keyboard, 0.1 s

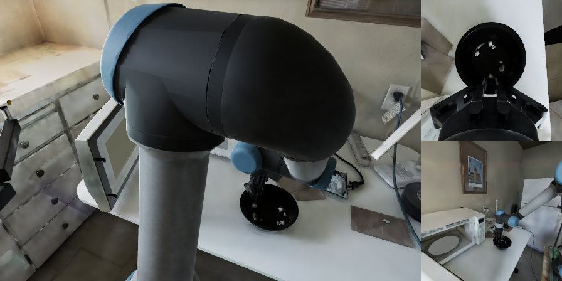R 150 651 592, 0 100 0, -65 0 -76, 21. Camera 728, 0 60 80, 100 -1 0

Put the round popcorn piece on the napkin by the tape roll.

> f4 x1
